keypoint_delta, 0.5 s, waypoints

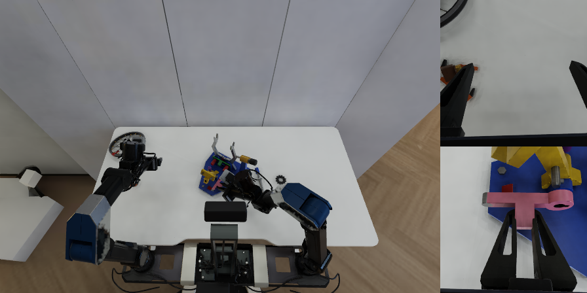R -5 897 413, -69 57 45, 54 0 84, 16. L -293 777 476, 1 71 70, 100 -1 -1, 95. Camera 951, -1 82 57, 100 1 0

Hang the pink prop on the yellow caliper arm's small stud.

R494503503510500513492500487 L500500500505500500496500500
